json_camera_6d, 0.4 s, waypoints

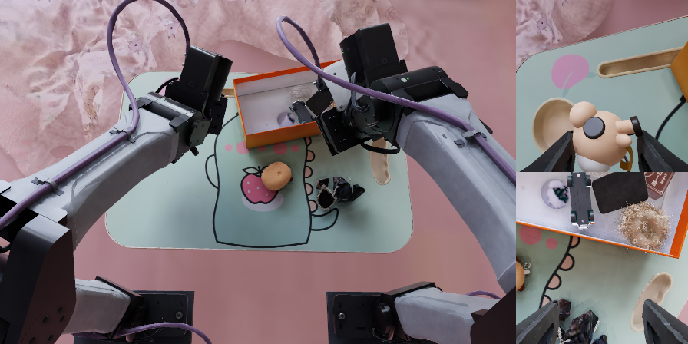R 150 -79 637, -5 0 100, 90 -43 5, 56. L -118 -130 685, -13 -32 94, 96 20 20, 41. Camera 714, 0 -30 -95
{"right": {"position": [0.150, -0.079, 0.637], "rotation": [-0.428, -0.904, -0.020, 0.903, -0.428, 0.045], "gripper": 0.056}, "left": {"position": [-0.118, -0.130, 0.685], "rotation": [0.250, -0.925, -0.285, 0.960, 0.199, 0.198], "gripper": 0.041}}

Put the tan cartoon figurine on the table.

{"right": {"position": [0.108, -0.137, 0.649], "rotation": [-0.265, -0.964, 0.036, 0.964, -0.265, -0.006], "gripper": 0.056}, "left": {"position": [-0.119, -0.130, 0.715], "rotation": [0.418, -0.823, -0.386, 0.906, 0.407, 0.112], "gripper": 0.036}}
